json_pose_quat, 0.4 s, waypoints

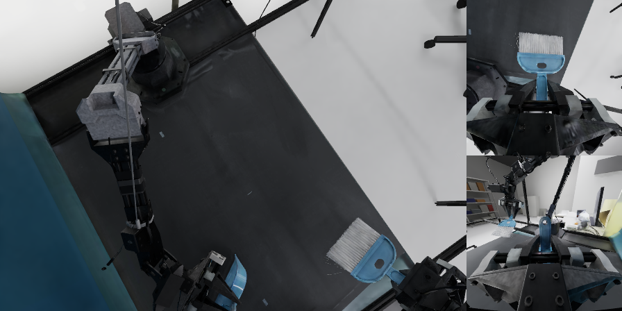R 122 189 167, -50 86 8, 87 50 0, 22. L -216 338 153, 0 -27 -96, -95 -30 8, 24. Camera 11 9 792, -10 -15 -98, -85 53 0
{"right": {"position": [0.122, 0.189, 0.167], "rotation": [0.636, -0.338, -0.588, -0.367], "gripper": 0.022}, "left": {"position": [-0.216, 0.338, 0.153], "rotation": [0.108, 0.801, -0.583, 0.081], "gripper": 0.024}}

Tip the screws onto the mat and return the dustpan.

{"right": {"position": [0.107, 0.208, 0.186], "rotation": [0.620, -0.354, -0.606, -0.350], "gripper": 0.000}, "left": {"rotation": [0.108, 0.801, -0.583, 0.080], "gripper": 0.000}}
